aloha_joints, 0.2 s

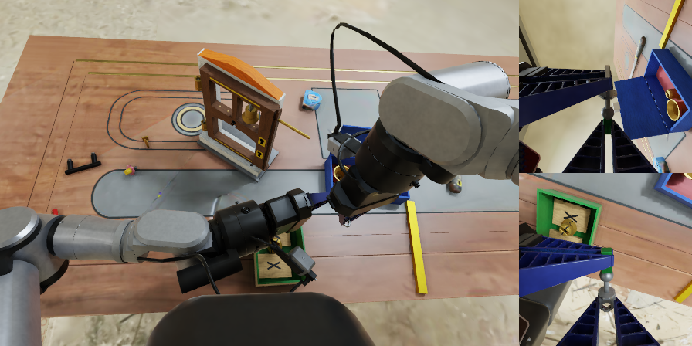R joints 7 -160 -19 -106 20 -73 92, 284 -224 223, -11 6 -99, 30 -95 -9, 17. L joints -68 41 -68 -125 -4 27 109, 329 -206 219, 28 -95 -9, -2 9 -100, 9. Camera 141 -7 723, 43 -10 -90, -5 -99 9
[-1.188, 0.712, -1.179, -2.174, -0.069, 0.480, 1.897, 0.08, 0.119, -2.797, -0.324, -1.858, 0.347, -1.268, 1.601, 0.16]

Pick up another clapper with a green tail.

[-1.189, 0.712, -1.178, -2.172, -0.067, 0.480, 1.897, 0.00, 0.119, -2.797, -0.324, -1.858, 0.347, -1.268, 1.601, 0.31]
